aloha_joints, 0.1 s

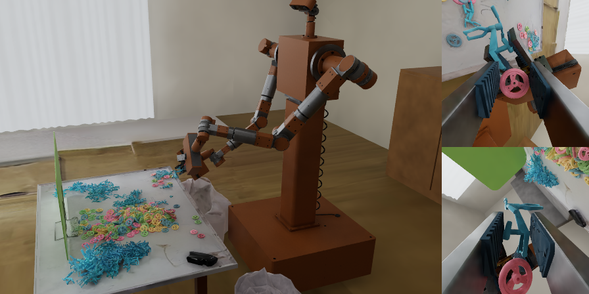R joints 115 -103 -77 -35 105 50 -6, 601 -38 179, 73 69 5, -41 49 -77, 24. L joints -123 -109 105 -64 -35 79 -18, 580 -17 210, 7 -73 -68, -9 -68 73, 29. Camera 1023 1679 930, -32 -88 -34, -94 34 0
[-2.151, -1.897, 1.828, -1.120, -0.613, 1.378, -0.314, 0.33, 2.009, -1.797, -1.342, -0.606, 1.827, 0.881, -0.101, 0.27]

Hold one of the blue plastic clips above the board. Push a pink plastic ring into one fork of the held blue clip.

[-2.156, -1.890, 1.824, -1.103, -0.621, 1.368, -0.297, 0.00, 2.012, -1.796, -1.342, -0.603, 1.826, 0.885, -0.102, 0.00]
